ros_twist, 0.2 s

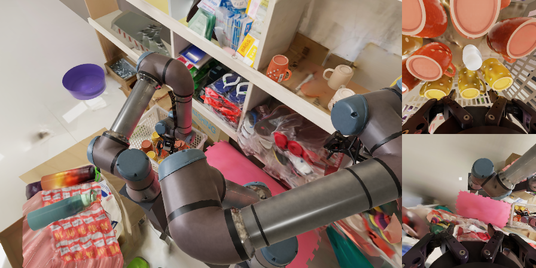R 253 -344 1077, 0 0 -100, -1 100 0, 88. L 300 426 339, -55 -3 -83, -7 -99 8, 88. Camera -248 -144 1723, 49 28 -82, 49 -87 0

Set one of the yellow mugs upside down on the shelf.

right_twist: {linear: {x: 0.000, y: 0.000, z: 0.000}, angular: {x: 0.00, y: 0.00, z: 0.00}}
right_gripper: {position: 0.088}
left_twist: {linear: {x: -0.011, y: 0.001, z: 0.005}, angular: {x: 0.07, y: 0.07, z: 0.09}}
left_gripper: {position: 0.088}
